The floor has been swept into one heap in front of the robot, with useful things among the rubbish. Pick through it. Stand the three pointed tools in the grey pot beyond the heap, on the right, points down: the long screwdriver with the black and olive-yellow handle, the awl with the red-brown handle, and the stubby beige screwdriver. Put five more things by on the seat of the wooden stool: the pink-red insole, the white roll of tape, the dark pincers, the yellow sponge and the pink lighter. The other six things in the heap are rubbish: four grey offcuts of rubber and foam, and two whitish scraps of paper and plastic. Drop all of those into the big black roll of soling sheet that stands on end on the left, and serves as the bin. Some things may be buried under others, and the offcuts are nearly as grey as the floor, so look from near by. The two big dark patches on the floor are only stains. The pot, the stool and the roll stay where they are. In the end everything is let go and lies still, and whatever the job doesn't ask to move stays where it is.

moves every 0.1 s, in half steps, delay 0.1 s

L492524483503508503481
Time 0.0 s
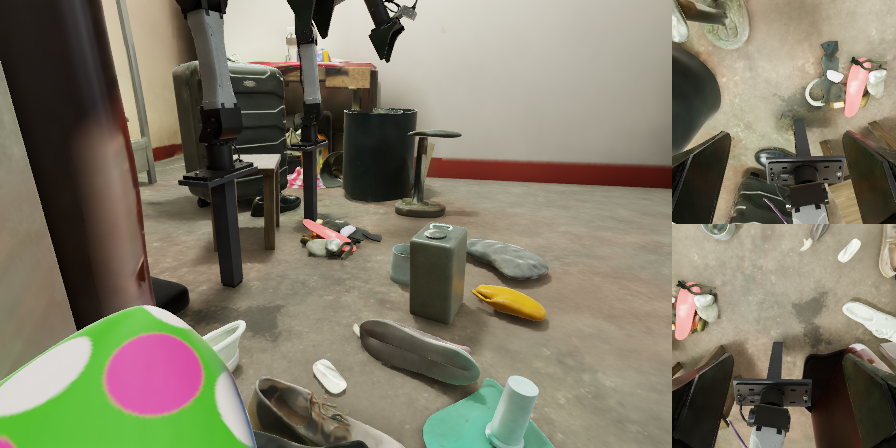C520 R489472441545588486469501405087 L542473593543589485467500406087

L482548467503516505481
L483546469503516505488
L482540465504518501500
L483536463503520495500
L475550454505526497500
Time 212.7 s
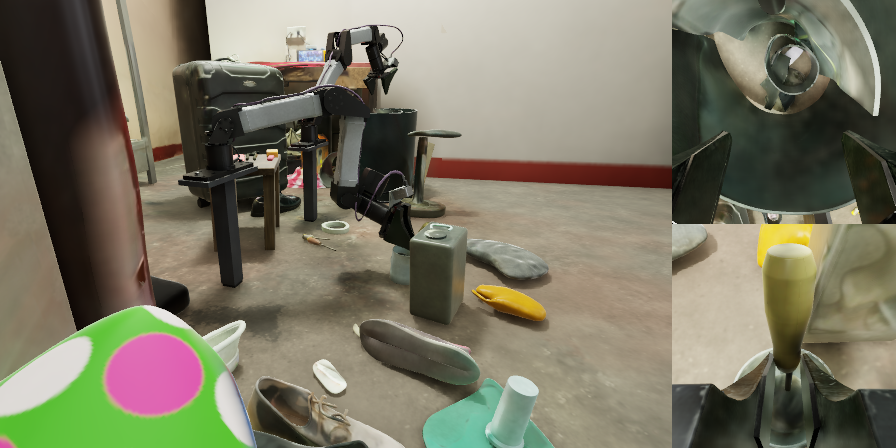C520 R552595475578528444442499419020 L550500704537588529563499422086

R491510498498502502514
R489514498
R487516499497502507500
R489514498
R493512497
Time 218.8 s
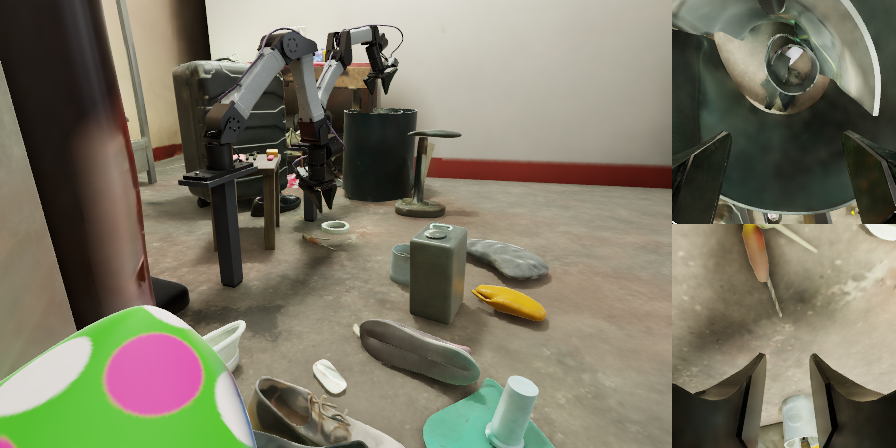C520 R488589537501599516579490560035 L550500704537588530563499422086

R464520504498486517500
R467518508500486516500
R468518505500486516500
R468518503500488516500
R466518502500488516500
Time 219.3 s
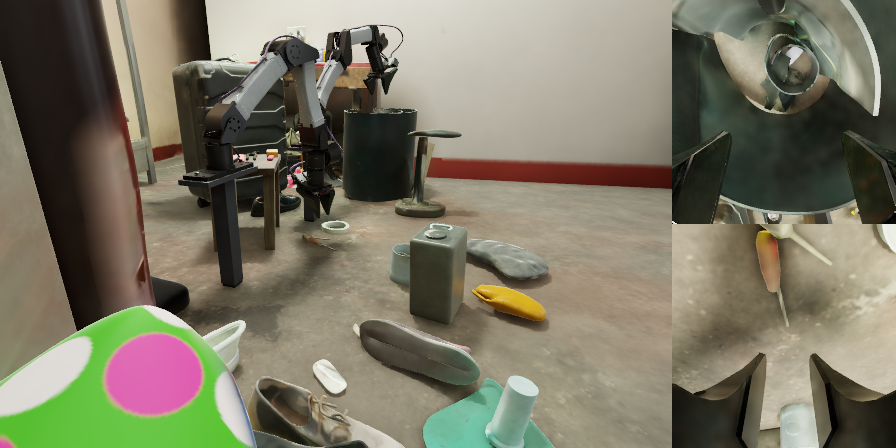C520 R486594537497599512576495565035 L550500704537588530563499422086

R467512501500490516500
R470506503502490516500
R472502502501492514500
R471502500501492514500
R471502500501492514500
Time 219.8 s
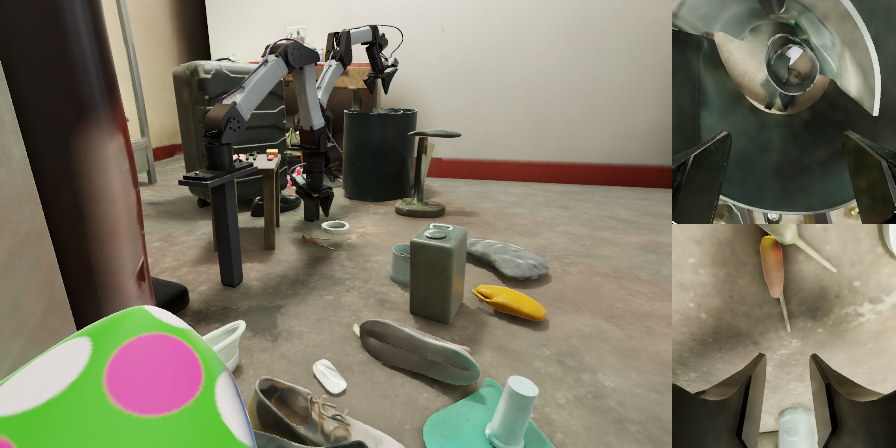C520 R486596537496599511575496566035 L550500704537588530563499422086

R473502498501494514500
R475502498501494512500
R481502498500496510500
R487500499499498506500
R493500497
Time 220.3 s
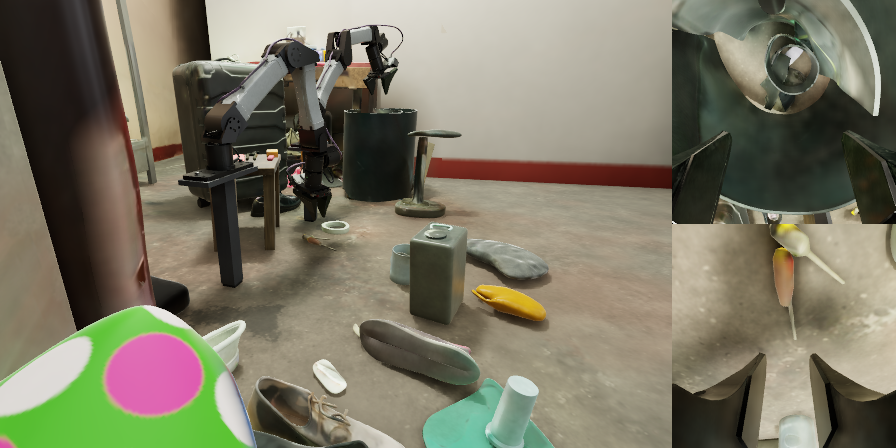C520 R483596538490599511573499568035 L550500704537588530563499422086

hold
hold
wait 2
R498528509
R491556516500498500500
R491560516
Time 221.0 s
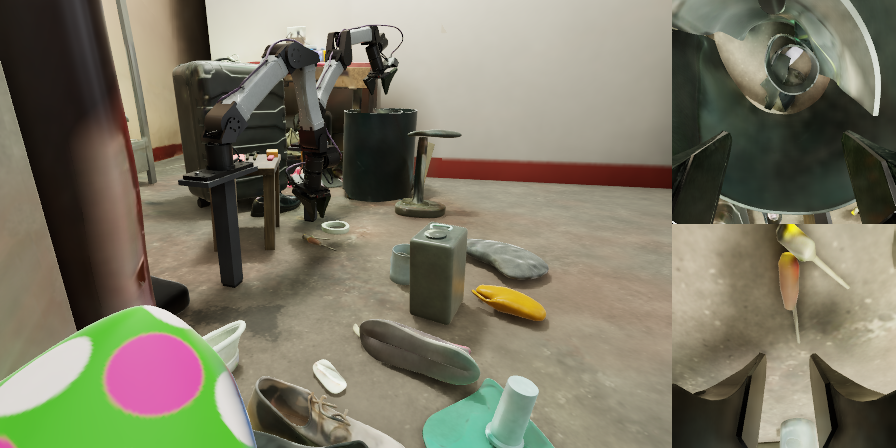C520 R481598538488599510572501569035 L550500704537588530563499422086

R494566518
R501564524507502494500
R511564528508502492500
R509558521507504494500
R512534516507506494500
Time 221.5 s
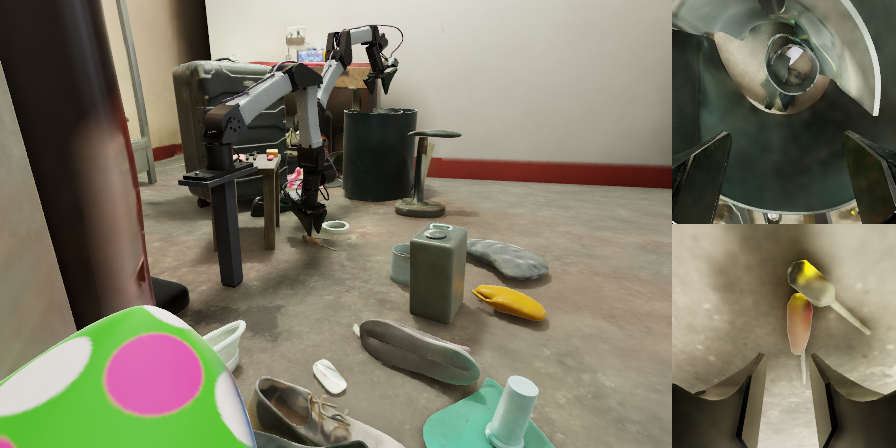C520 R478612539486599507570504572035 L550500704537588530563499422086

R514514517507506494500
R514502515507506494500
R513500513507506494500
R510500510505506495500
R510500508505506495500
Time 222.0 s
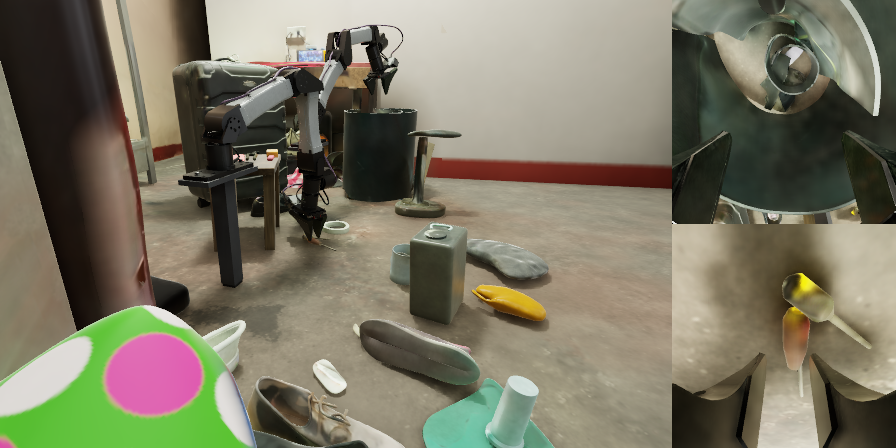C520 R479615540487599509570503572035 L550500704537588530563499422086

R508508506503506497500
R505516503
R502522498
R502526498
R504524499
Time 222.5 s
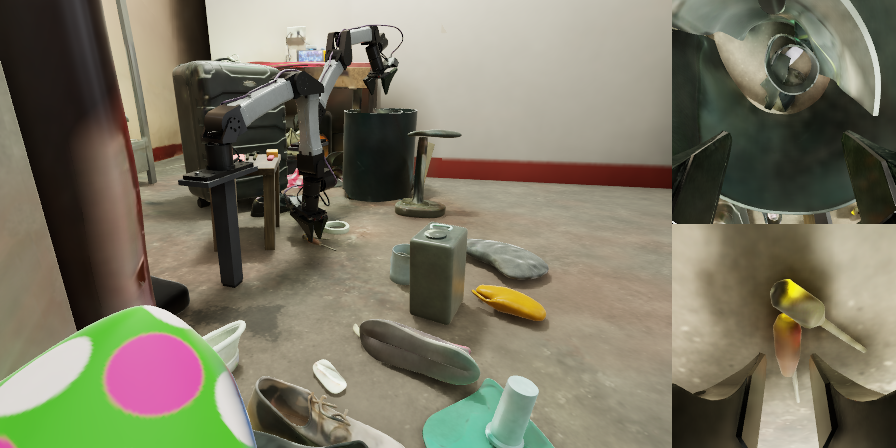C520 R479617540488599510571501570035 L550500704537588530563499422086

R505522503
R505514503
R504508501
R504504499502500498466
R504502501502500498466
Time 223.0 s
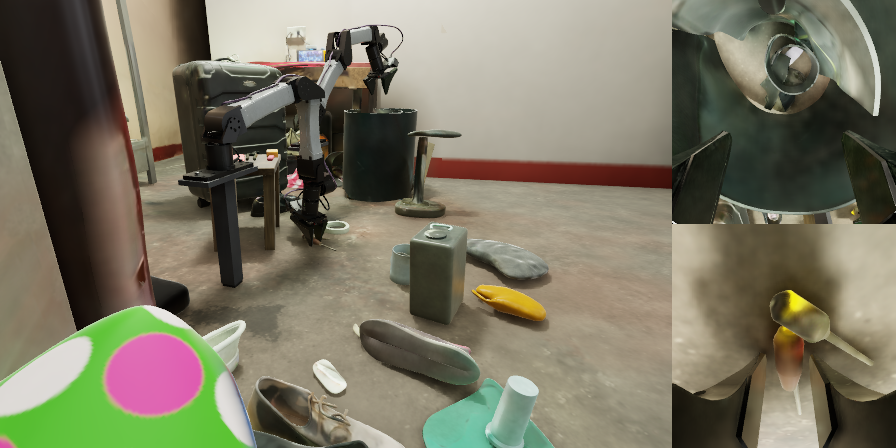C520 R479620540488599511571501570027 L550500704537588530563499422086

R502502500500500498482
R501502496500500500482
R501502496498500500481
R508494490
R515486484
R514464482
R516442482
R513412485
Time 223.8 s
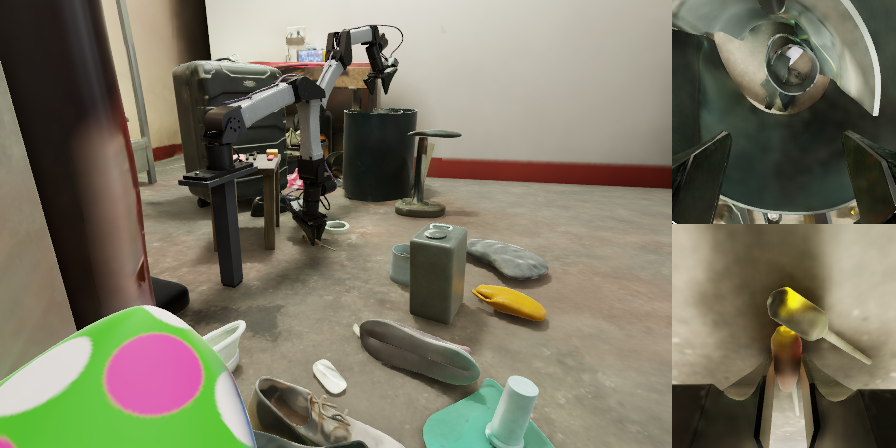C520 R480620539488599511572501569020 L550500704537588530563499422086

R516384500
R520362514503496495490
R517354511503496497490
R506394499
R499436488
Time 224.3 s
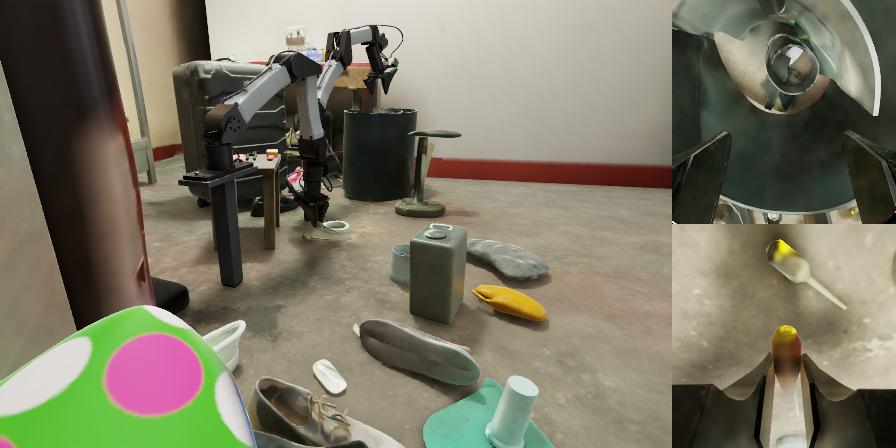C520 R482602541490599513572498569020 L550500704537588530563499422086

R494470481495496503490
R491482478493496504490
R496480484495496503490
R499480488
R502480491
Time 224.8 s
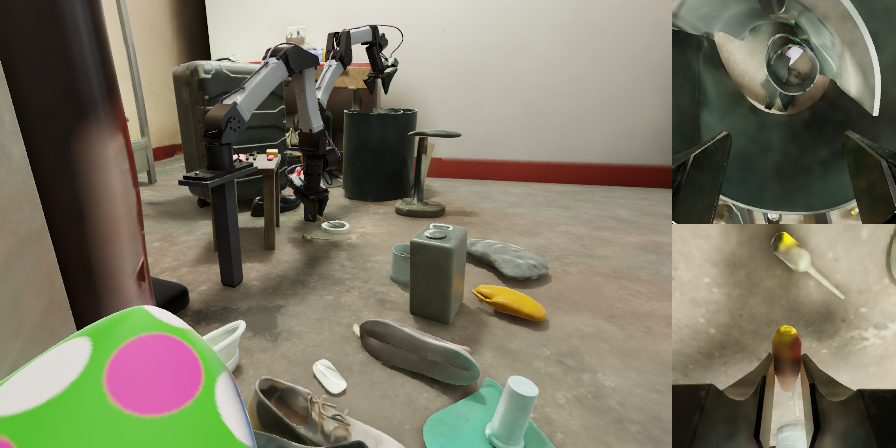C520 R481598539489599511572501570020 L550500704537588530563499422086

R504482499
R505486505
R503492505
hold
hold
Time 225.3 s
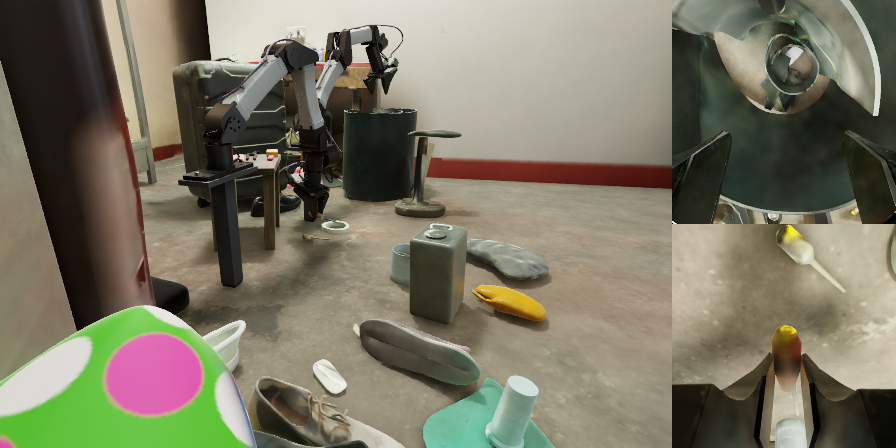C520 R482596539488599511571501570020 L550500704537588530563499422086

hold
R513480493506508501490
R524460486513516501490
R542456478523528503490
R553464480531534503490
R555478481538538504490
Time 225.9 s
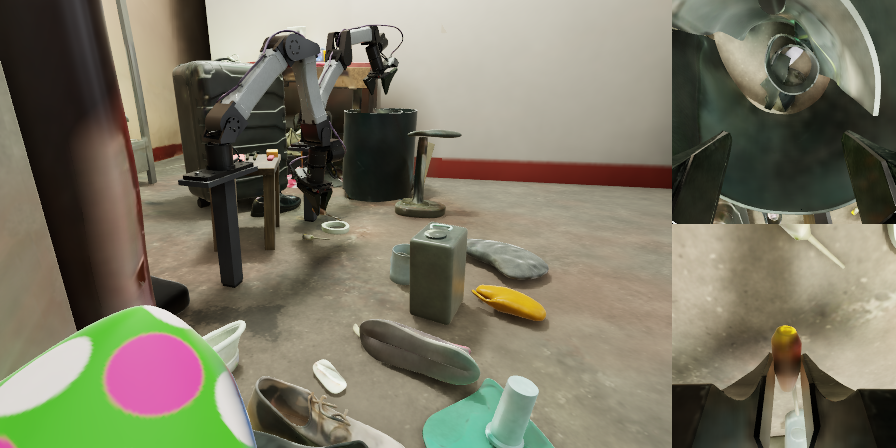C520 R486590534489598516577498564020 L550500704537588530563499422086

R554486484542538503490
R555482491546538502490
R563476498547540499490
R568472501549540497490
R568470501549540497490
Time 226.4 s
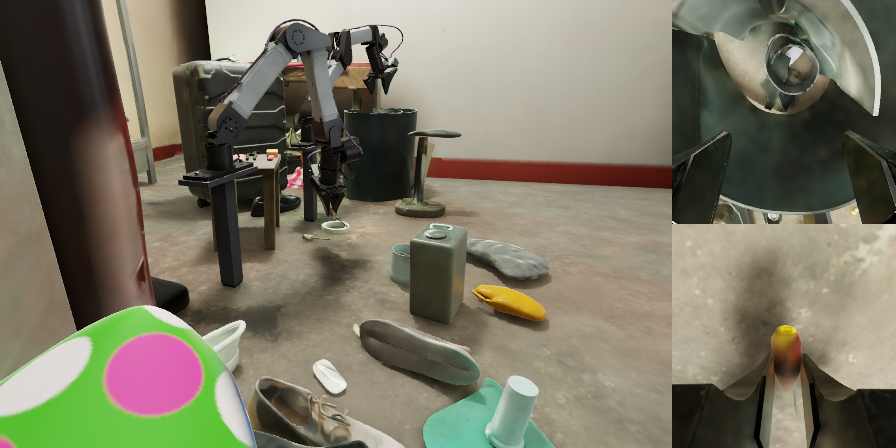C520 R495588524493593536591491541020 L550500704537588530563499422086

R567470499549538497490
R567470499551538497490
R572466500551538497490
R572464500551538497490
R573462497550538495490
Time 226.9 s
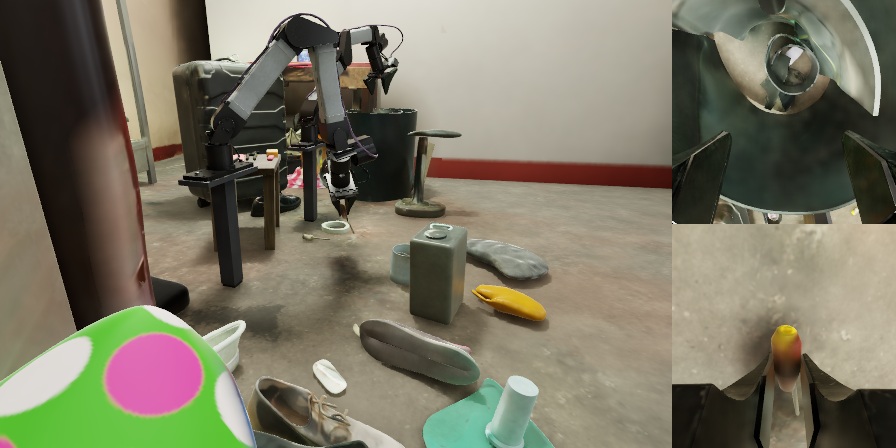C520 R505585516504583556598487513020 L550500704537588530563499422086

R571462496550538495490
R568464493550538495490
R570464492550538495490
R568468491548538495490
R561474490549536497490
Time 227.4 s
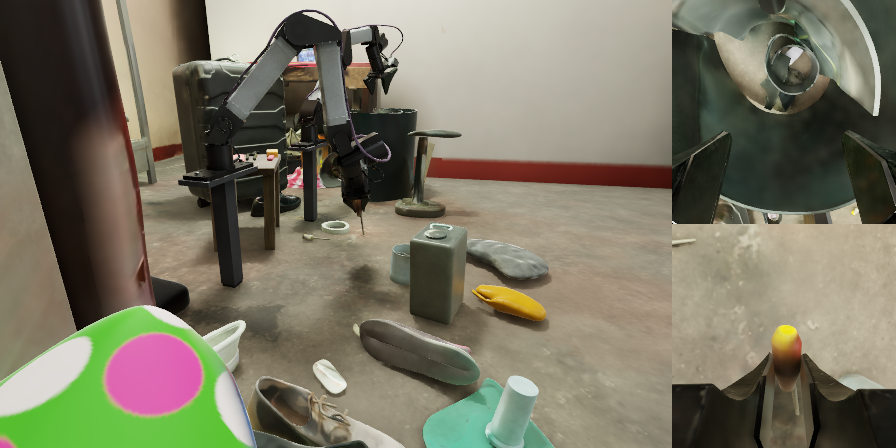C520 R517579510523568570597486482020 L550500704537588530563499422086

R557482487549536499490
R552488484549536499490
R555486479549536499490
R563480477549536497490
R574474473546536496490
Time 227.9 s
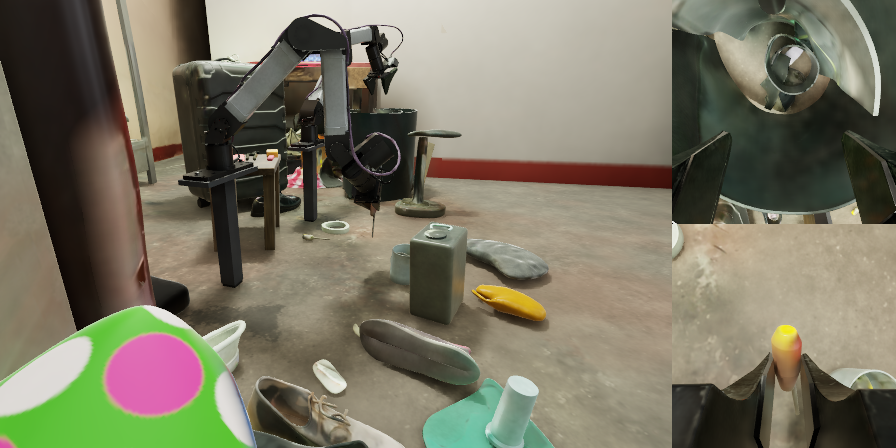C520 R526576504540553575590492457020 L550500704537588530563499422086

R583470469544534494490
R575470479535524490490
R580470473530524489490
R572474473528522489490
R571482469527522492490
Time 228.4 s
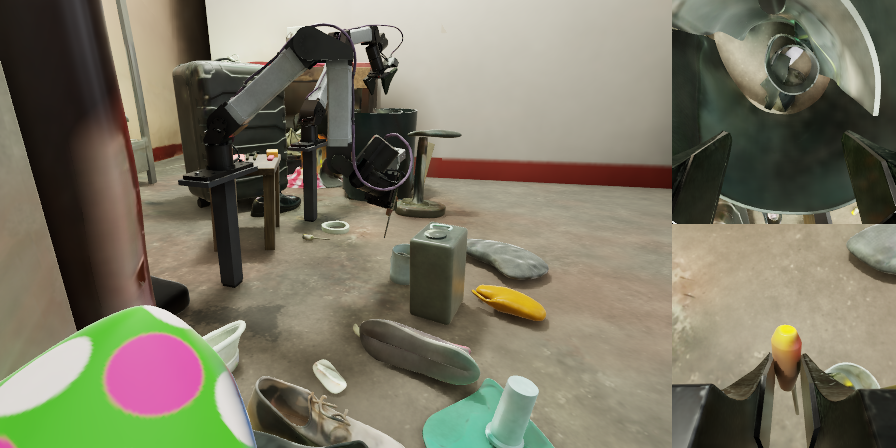C520 R539573496558538572576505436020 L550500704537588530563499422086

R556486475522516491490
R544496478519512492490
R536504479514510491490
R530512481514508491490
R528512481512508491490
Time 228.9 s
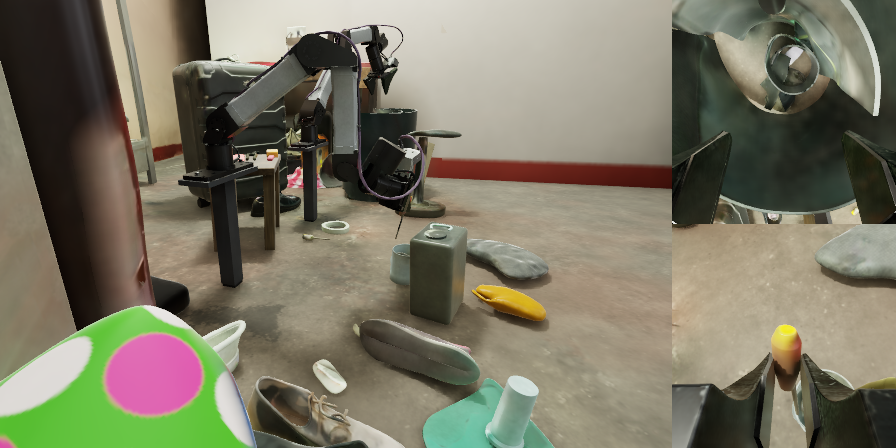C520 R546572490566532568569512428020 L550500704537588530563499422086

R525508486510506490490
R526504488509504488490
R526504490507504486490
R524506488508504488490
R522506489508504488490
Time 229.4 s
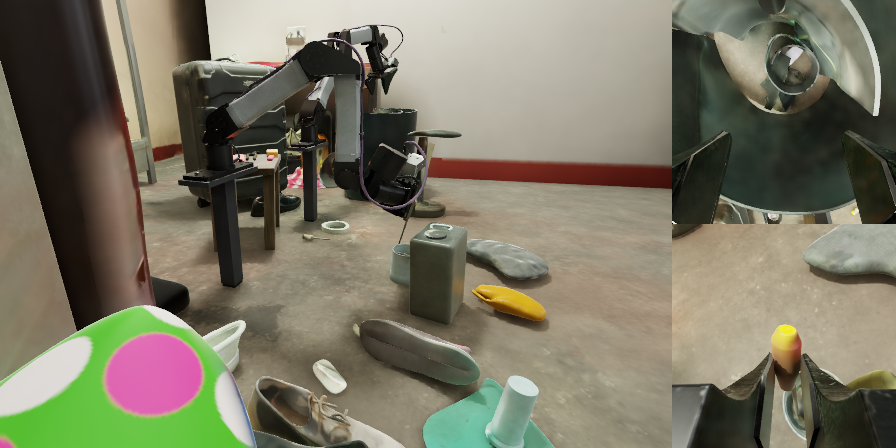C520 R549574487569530566565515426020 L550500704537588530563499422086

R519504492506504488490
R518502496506502488490
R514500499504500489490
R514502499504500489490
R514502499504500489490
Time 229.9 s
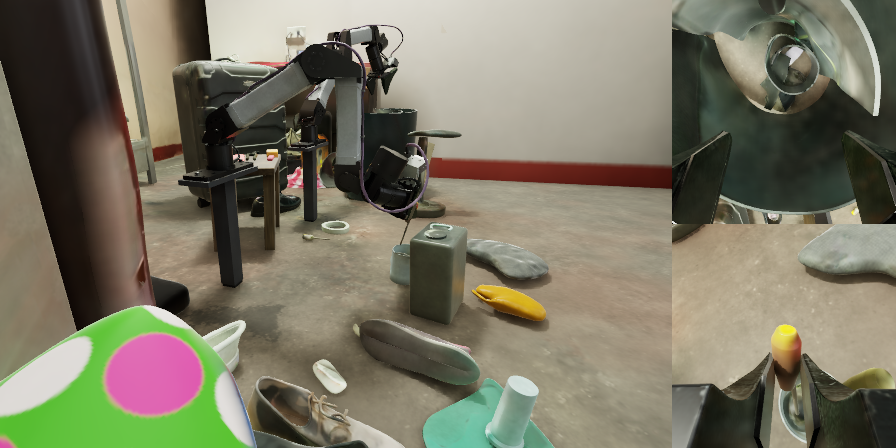C520 R550574486570529565564516425020 L550500704537588530563499422086

R512502499504500489490
R510500500502500489490
R508492500502498489490
R510484500499498488490
R508486500500498490490
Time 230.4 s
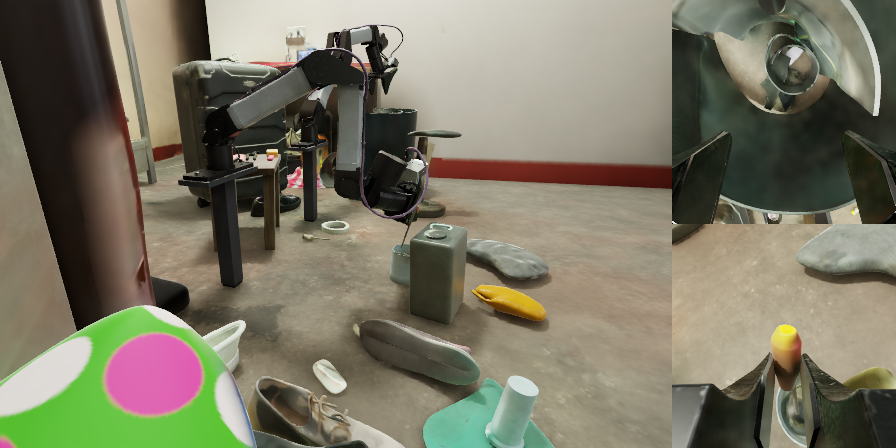C520 R551576486571526565564516424020 L550500704537588530563499422086

R502492502
hold
R498504500
R498506500
R498506500
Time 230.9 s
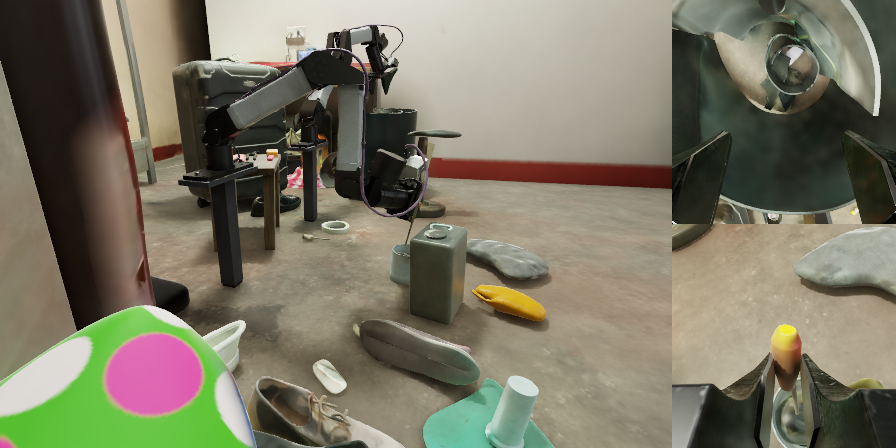C520 R552574486572523566565513425020 L550500704537588530563499422086

hold
hold
hold
R501518504
R503536505
R496558501
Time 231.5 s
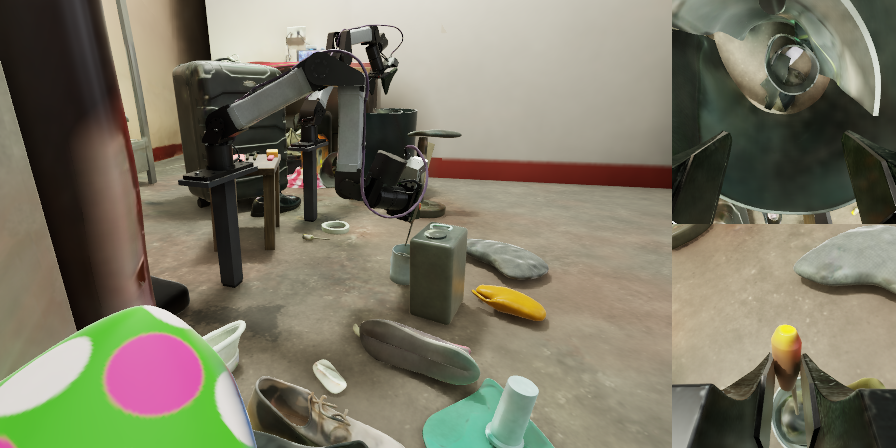C520 R552575486571523566565514425020 L550500704537588530563499422086

R487566495
R488542494
R491532490
R499522488498500492490
R499526488498500492490
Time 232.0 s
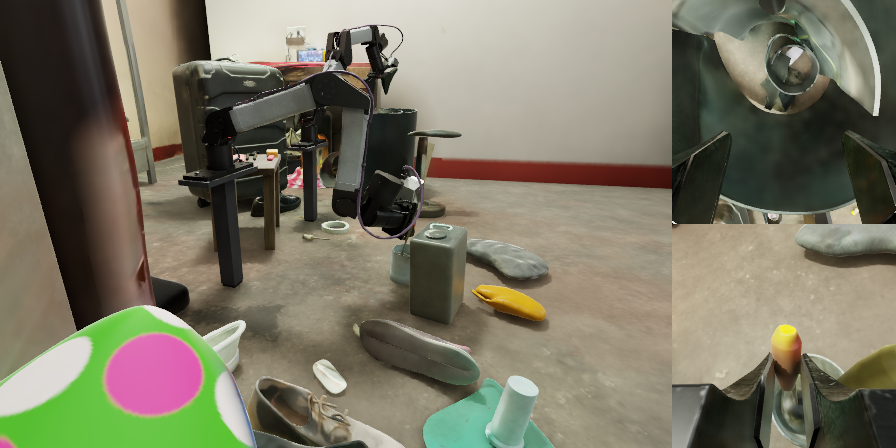C520 R549587485571525566564516425020 L550500704537588530563499422086

R492530492
R490524494
R495516495
R499510494497498495490
R499506494497498495490
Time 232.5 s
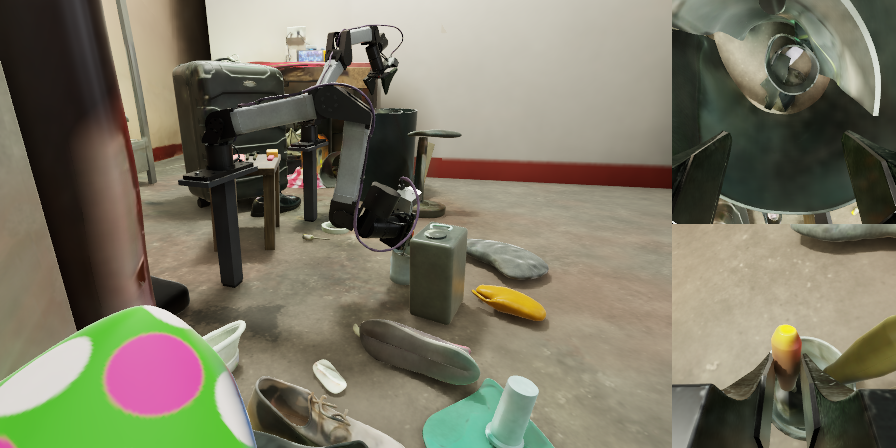C520 R548593484571525565563517424020 L550500704537588530563499422086

R499508494497498495490
R497512497497498495490
R495516497497498495490
R495510497497498495490
R498504498497498495490
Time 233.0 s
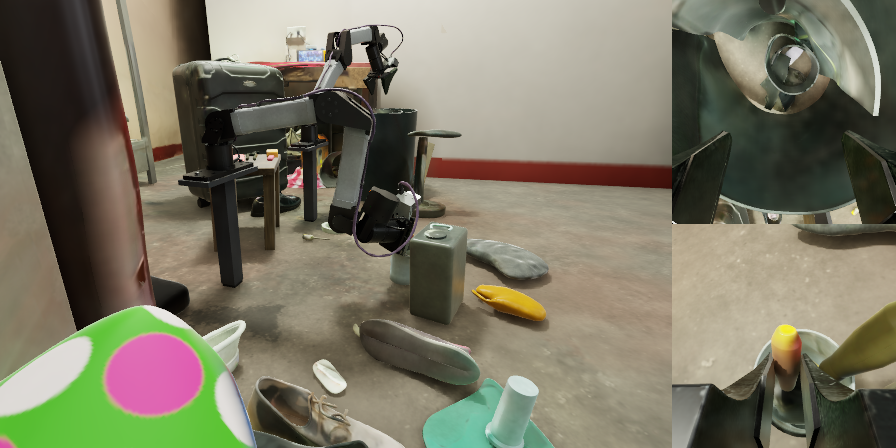C520 R547596483571525565563517424020 L550500704537588530563499422086

R502496498497498495516
R502494498497498495516
R500496498497498495515
R500496498497498495500
hold
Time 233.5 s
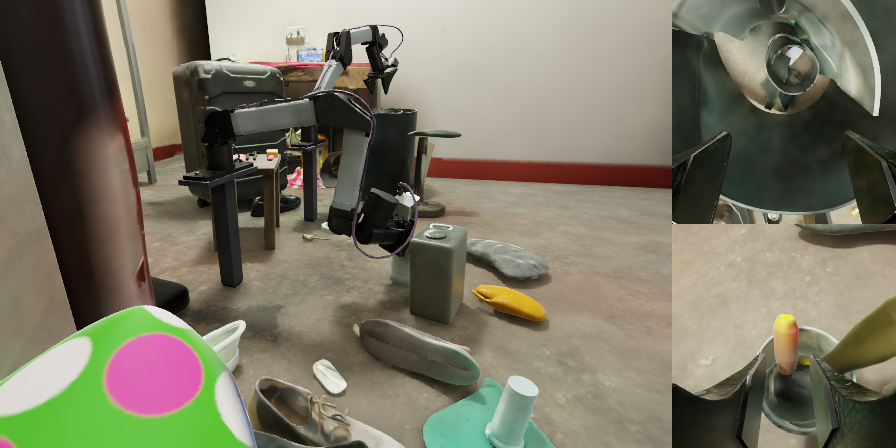C520 R547596483571524566564516425035 L550500704537588530563499422086

hold
hold
hold
hold
hold
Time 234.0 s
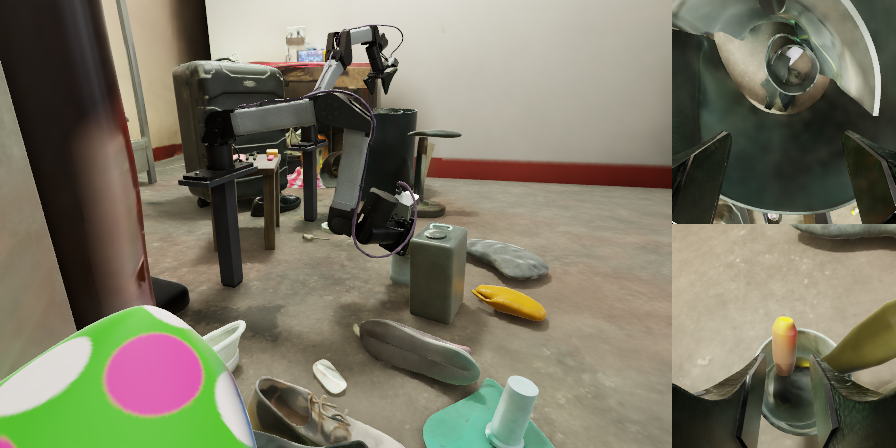C520 R548596482571523566565514425035 L550500704537588530563499422086

hold
R487484489
R474466477
R451446466498502502500
R445422459
R439428469496500499500
R440440479493498497500
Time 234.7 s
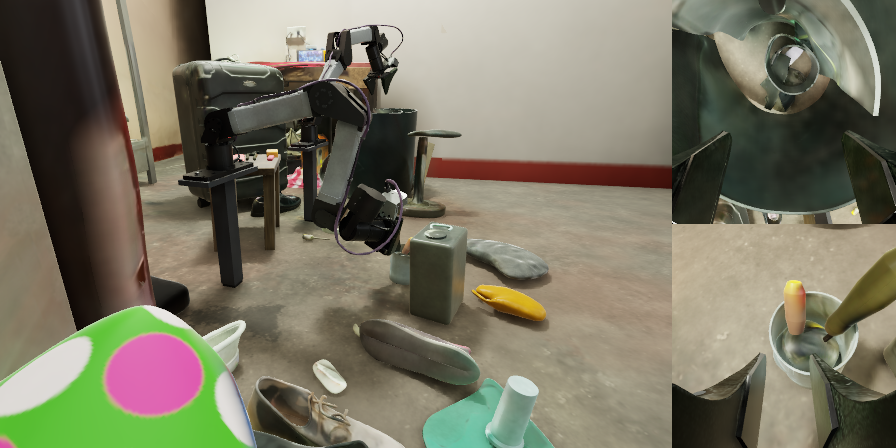C520 R536592477572527564561518423035 L550500704537588530563499422086

R436458490491498498500
R431466495492500500500
R431464493490502500500
R436460490489502498500
R446448478485506497500
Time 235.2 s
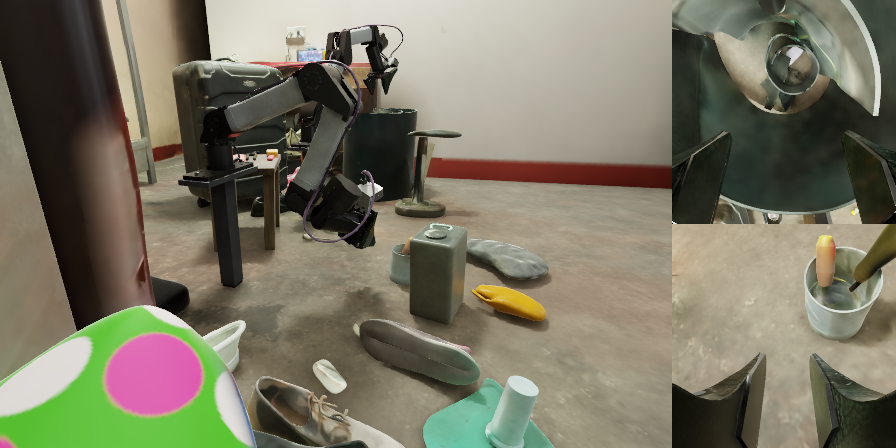C520 R519589475571534562559521422035 L550500704537588530563499422086

R448442471485508499500
R451440466484510502500
R464428443483518506500
R470422425482524512500
R478416406483530514500
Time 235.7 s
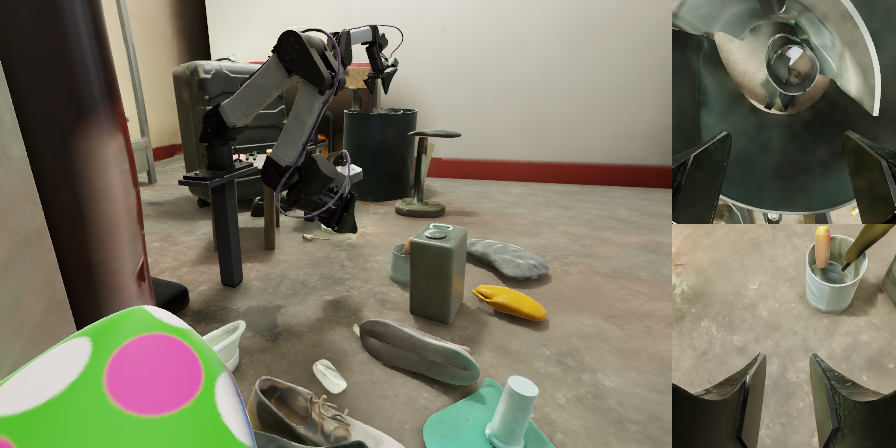C520 R508576469575538554553514416035 L550500704537588530563499422086

R478420403484534518500
R464434408489536525500
R455444412494538528500
R451446413496540528500
R451446413498542527500
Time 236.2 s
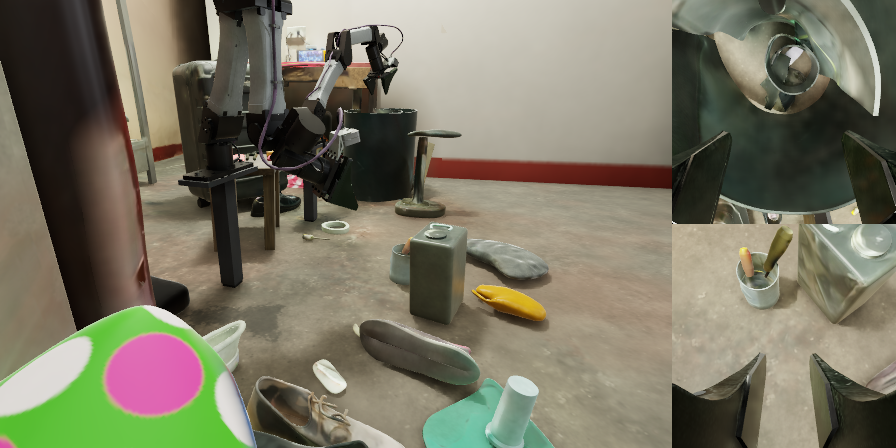C520 R507556447585543530532502405035 L550500704537588530563499422086

R457440411497542523500
R464432406495544522500
R473456436498532519500
R479482470502520516500
R483506496507510515500
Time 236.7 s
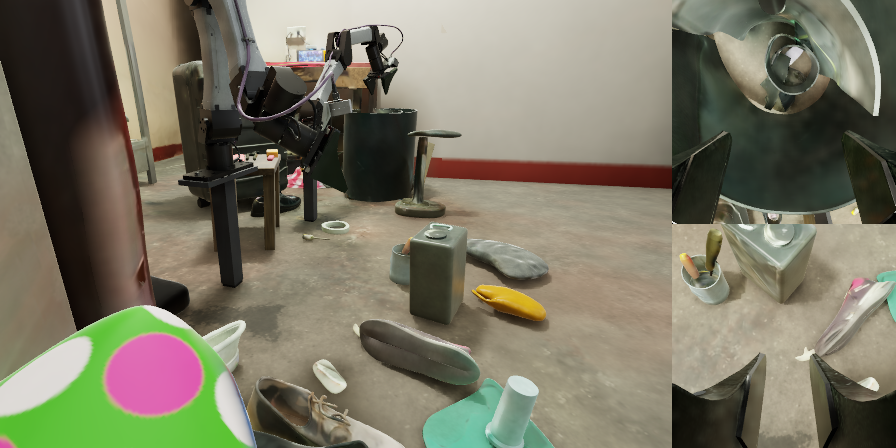C520 R502543430587549508510497401035 L550500704537588530563499422086

R485506499507508513500
R491500496504508509500
R494496493501508506500
R498492490499506504500
R502488491
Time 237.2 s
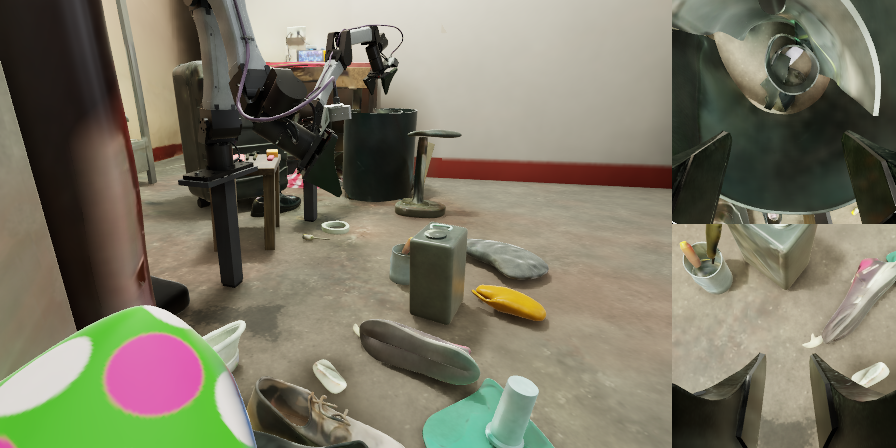C520 R500545431584554507508501400035 L550500704537588530563499422086

R505490493
R502494498
hold
hold
hold
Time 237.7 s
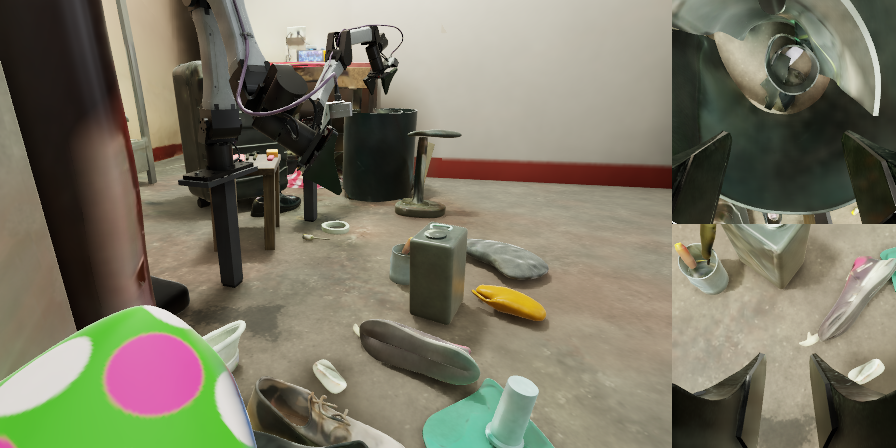C520 R500543430584554505506501400035 L550500704537588530563499422086

hold
L493506471499514504460
L485512442500530508460
L477512419500542510470
L487492415507550505494
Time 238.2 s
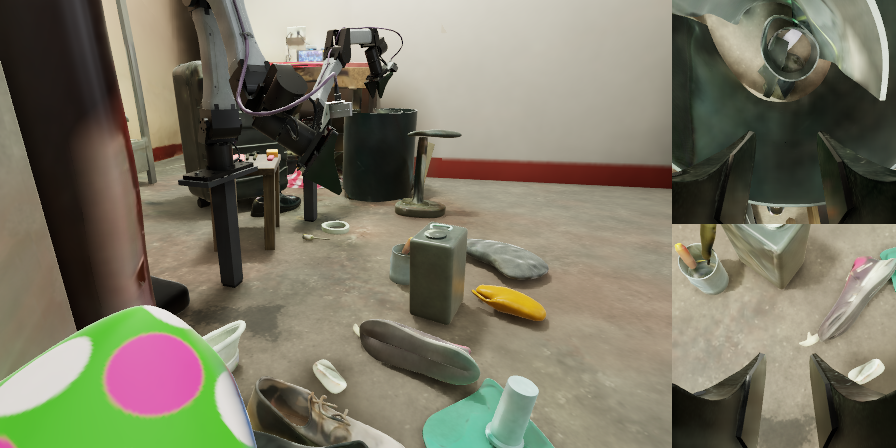C520 R500543430584554505506501400035 L546505699533592523559499419046

L505476439511542495500
L506484437511544495500
L501498432507546496500
L500506436504540499500
L501502432503544497500
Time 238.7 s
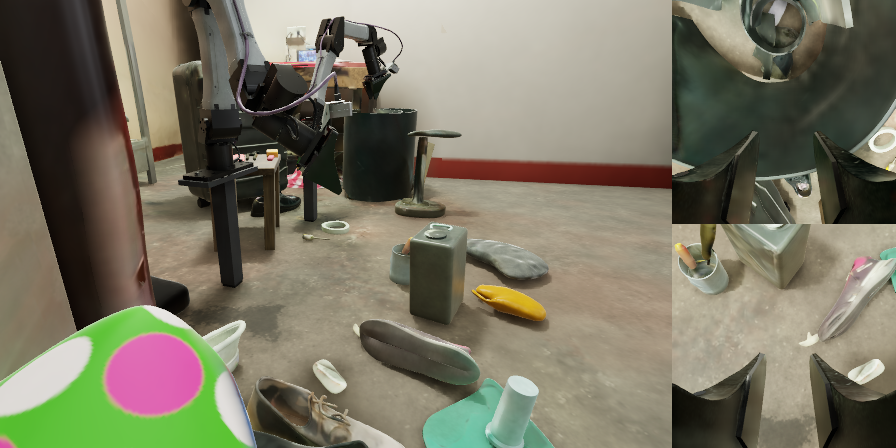C520 R500543430584554505506501400035 L541505684533593516538503408042

L500500428505546497500
L497502435503542497500
L498502429503544497500
L497506425503548497500
L497508433502540500500
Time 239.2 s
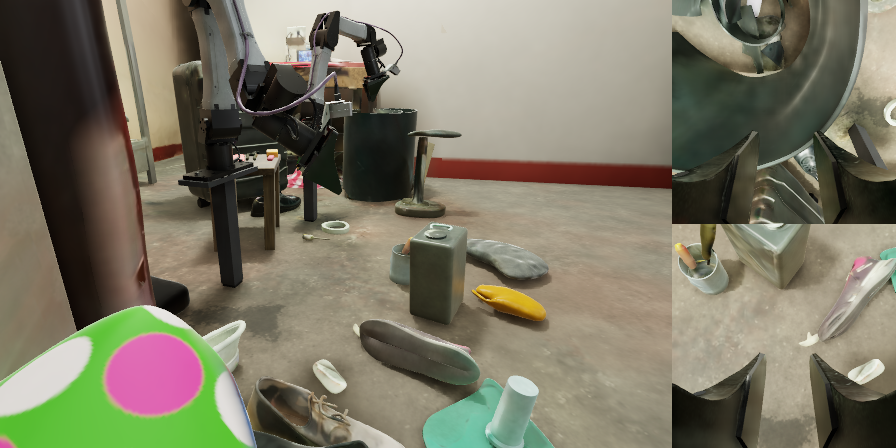C520 R500543430584554505506501400035 L539507674533594510518505402042

L496508427502544500500
L493512426502546500500
L491512434500538500500
L492514430500542498500
L491516424498546500500
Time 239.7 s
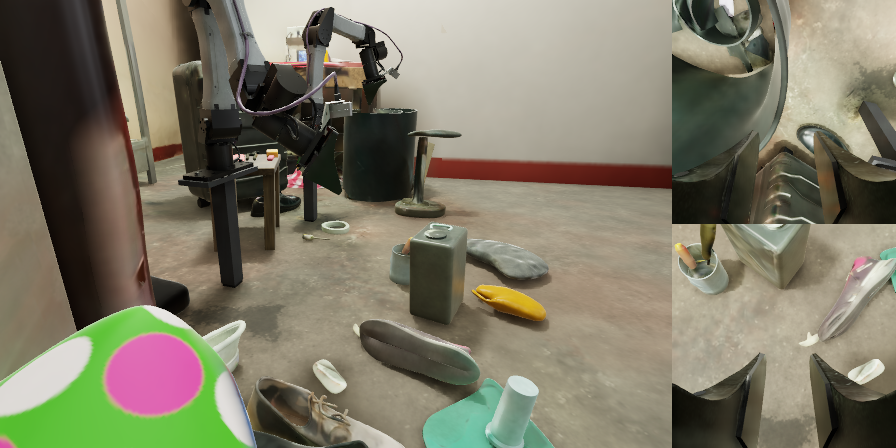C520 R500543430584554505506501400035 L535510660531595503492506401042

L491516432498540500500
L490518428496542501500
L484524422497544503500
L485522434497538503500
L486524429496542501500
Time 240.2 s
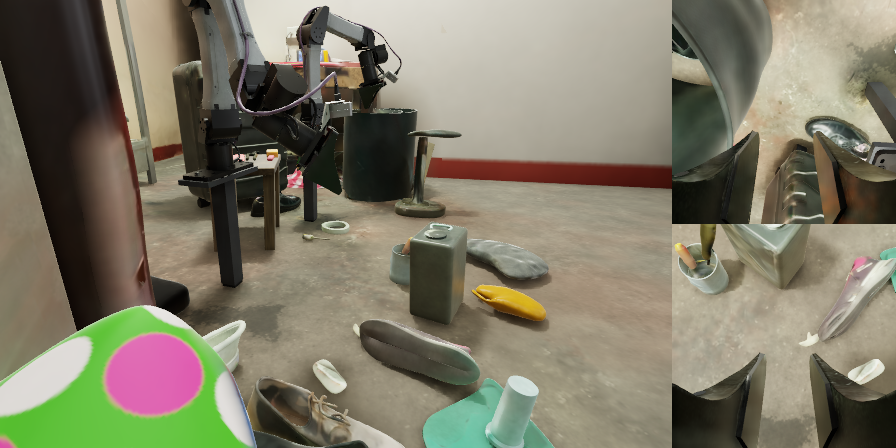C520 R500543430584554505506501400035 L532514648527596496468505405042

L483526428495544503500
L483524436495536503500
L484528432495540503500
L479532427493544504500
L482528439493536504500
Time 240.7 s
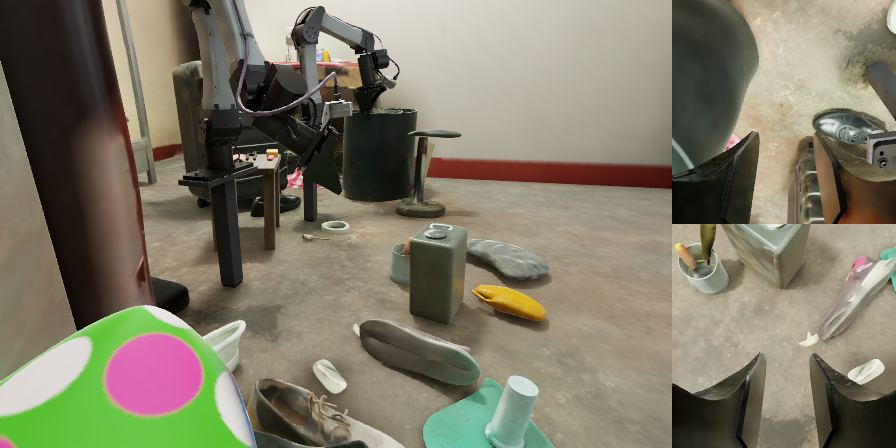C520 R500543430584554505506501400035 L529519637522597491447504415042

L481530435493540504500
L480534431493544504500
L472546416491552506500
L472550414491554506500
L474548424489550507500
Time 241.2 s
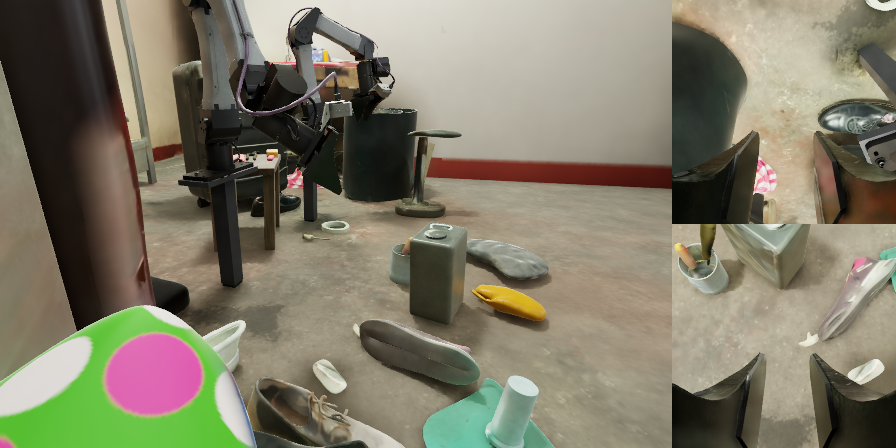C520 R500543430584554505506501400035 L525526625513598484426499432042

L478544433489546505500
L483536442490538502500
L488524458490526500500
L487520462490522500500
L488518466490520500500
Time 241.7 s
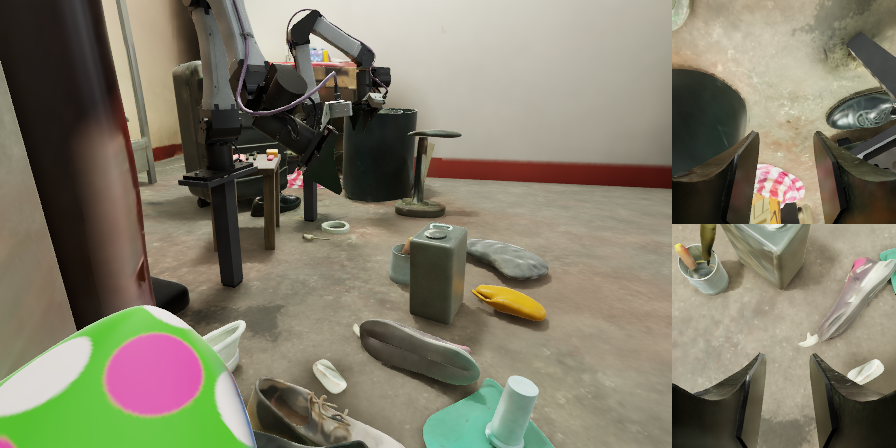C520 R500543430584554505506501400035 L522534616505598480413494451042

L485520462490520502500
L484518465491518504500
L485516469491516504500
L485516469491514504500
L483518469491514504500
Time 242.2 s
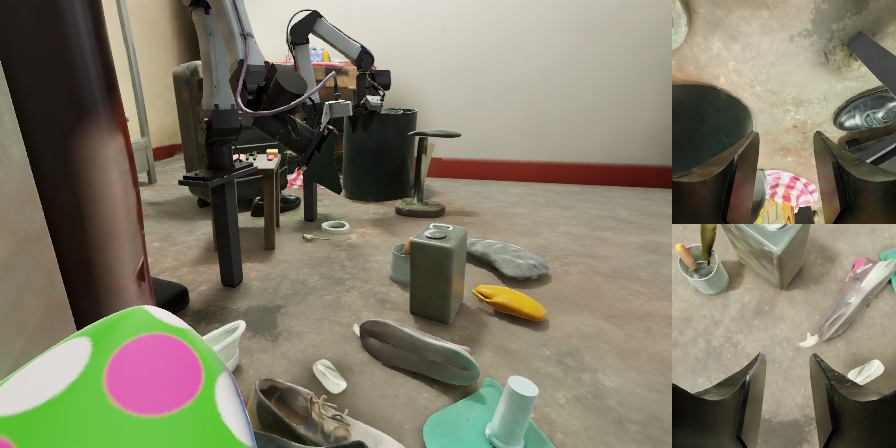C520 R500543430584554505506501400035 L521536612503598479409494460042

L483518469491514504500
L484514473491512506500
L484510477491508504500
L485508481491506504500
L486508483491506506500
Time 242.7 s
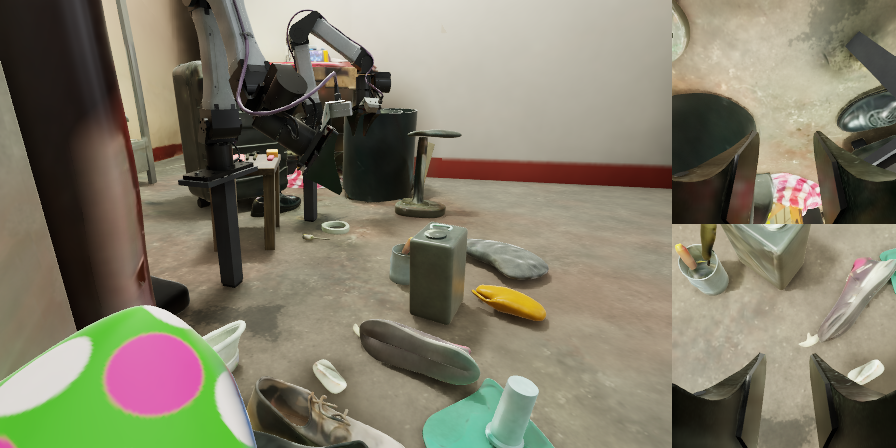C520 R500543430584554505506501400035 L521538610502598478407494465042

L484508483491506506500
L484506483491504506500
L484506485493504506500
L487504489495502505500
L490502492
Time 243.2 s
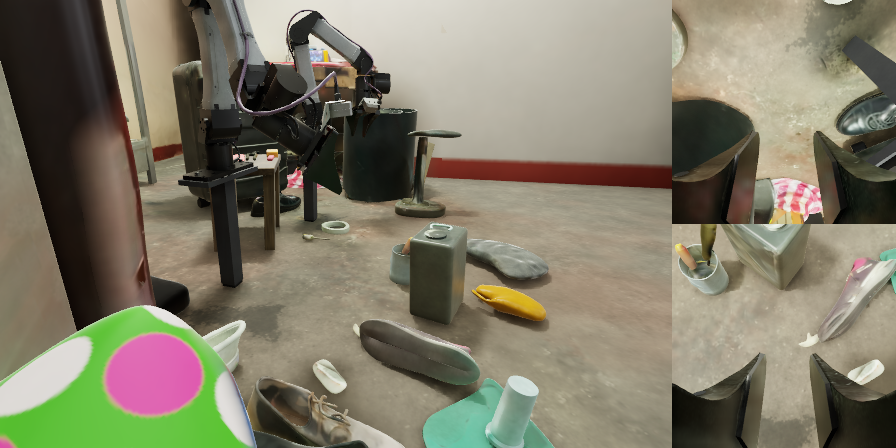C520 R500543430584554505506501400035 L520539608501597475406493467042

L491502496
L491502498
L492500500
L494500501
L494500501
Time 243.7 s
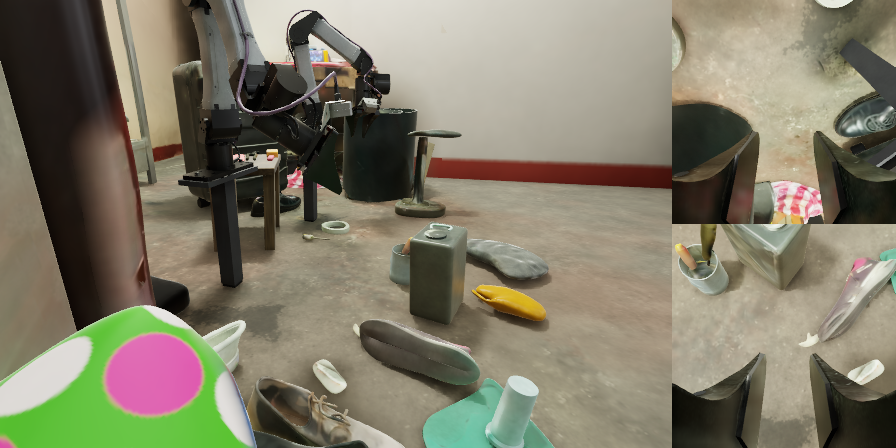C520 R500543430584554505506501400035 L520539608500597474406492467042

L496500501
hold
hold
L489518480498516502500
L480538459495530505500
